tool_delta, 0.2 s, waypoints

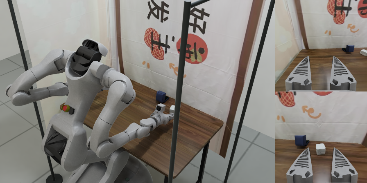R 219 1190 1513, 53 27 80, 84 0 -55, 100. L -199 1115 1715, 63 37 68, 73 0 -68, 99. Camera 1244, 0 56 83, 100 0 0

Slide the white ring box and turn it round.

R497499507500500500501 L500500500500500499502
